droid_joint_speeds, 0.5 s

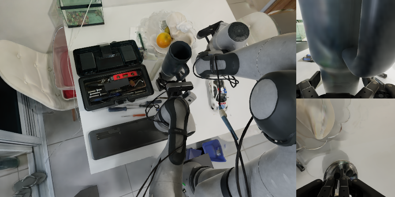R joints -7 19 -19 -133 -14 172 -19, 554 -576 115, 29 -28 -92, 10 -94 31, 8. L joints 74 -99 -108 -78 6 164 -107, 524 -361 47, 95 -15 -26, -15 -99 -1, 89. Camera 201 -16 872, 24 -23 -94, -30 -94 15

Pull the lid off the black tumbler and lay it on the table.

[-0.01, 0.10, 0.01, 0.01, 0.02, 0.08, 0.01, 1.00, 0.00, 0.00, 0.00, 0.00, 0.00, -0.01, 0.00, 0.00]
